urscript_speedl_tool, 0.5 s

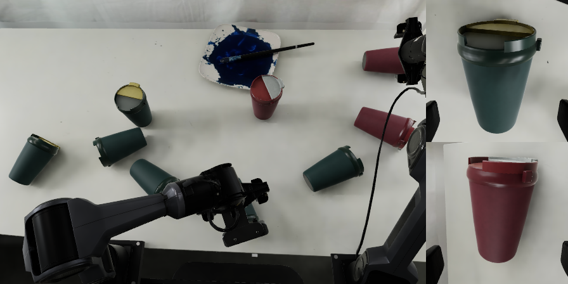R 455 719 539, 11 86 50, 4 50 -87, 99. L -9 723 144, 7 100 7, -96 8 -28, 99. Camera 843, -8 92 39, 100 8 0

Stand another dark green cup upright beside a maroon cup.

speedl(in_tool([0.014, 0.002, 0.022, -0.01, 0.02, 0.07]), a=5) # right
rq_move(1) # right
speedl(in_tool([0.000, 0.000, -0.001, 0.00, 0.00, 0.00]), a=5) # left
rq_move(0) # left
